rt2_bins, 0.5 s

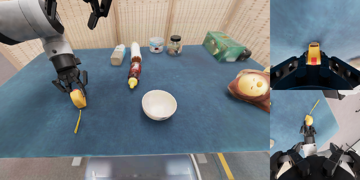R 399 175 291, -7 58 -81, -73 52 44, 85. L 380 266 33, -54 -36 -76, 45 -89 10, 32. Camera 105 -5 357, 69 8 -72, 9 -100 -3

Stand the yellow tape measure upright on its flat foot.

0 128 128 128 128 128 128 1 129 129 131 127 128 129 50
